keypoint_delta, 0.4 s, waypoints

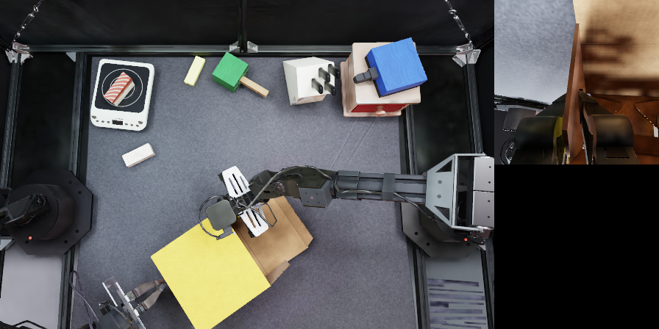R -63 791 2, -61 75 -26, 47 8 -88, 3. L -181 785 -150, 75 40 52, -57 -1 82, 0. Camera 857, 0 99 14, 100 0 0

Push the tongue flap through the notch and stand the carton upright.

R499505498504502496500502504 L514498510500500500500500500
